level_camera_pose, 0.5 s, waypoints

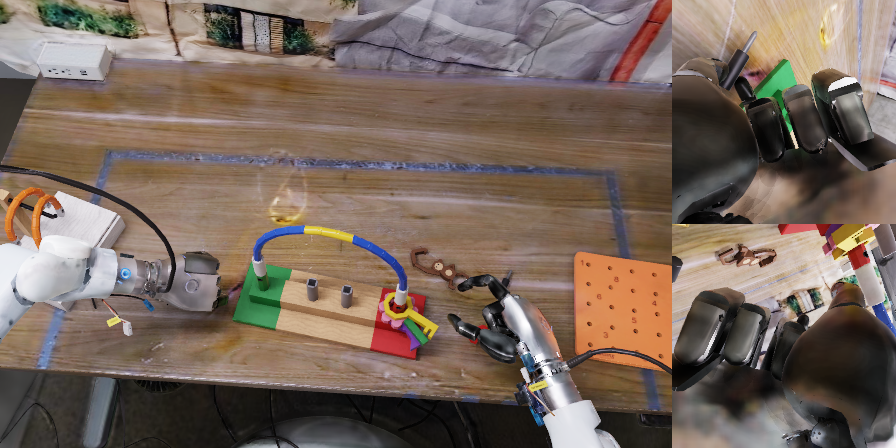R 199 983 438, -82 36 44, -39 21 -90, 39, tips -3 -137 245, -3 -188 245, 9 -146 145, 33 -145 138, 48 -147 128. L -233 1071 499, -1 87 49, 100 -4 9, 11, tips -33 158 228, -33 178 228, -13 155 133, 7 158 128, 24 168 121. Camera 1105, 0 86 52, 100 0 0
R550746360418536544461521410039t500500500i500500500m500500500r500500500l500500500 L442768375499587549600496509011t500500500i500500500m500500500r500500500l500500500

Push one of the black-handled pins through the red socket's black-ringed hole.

R557748365431565533493539408037 L458756360526586544596474495000
